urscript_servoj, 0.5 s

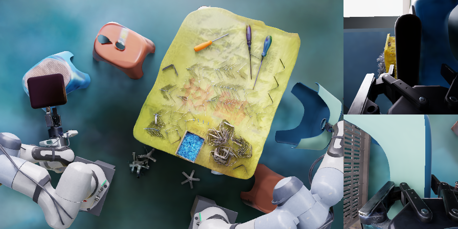R joints -30 54 -8 -85 37 140 118, 611 -702 -35, 26 16 -95, 0 -99 -17, 46. L joints 86 88 3 -115 -123 76 108, 232 665 -205, 86 51 -3, -3 -1 -100, 88. Camera 410 51 1592, 0 0 -100, 33 -94 0
servoj([-0.5254, 0.9490, -0.1416, -1.4820, 0.6404, 2.4453, 2.0667]) # right
rq_move(120) # right
servoj([1.4979, 1.5391, 0.0590, -2.0090, -2.1396, 1.3248, 1.8763]) # left
rq_move(0) # left

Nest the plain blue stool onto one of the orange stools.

servoj([-0.5041, 0.7632, -0.1481, -1.6140, 0.6260, 2.4196, 2.0357]) # right
rq_move(238) # right
servoj([1.5154, 1.5404, 0.1099, -2.0483, -2.0745, 1.2397, 1.8995]) # left
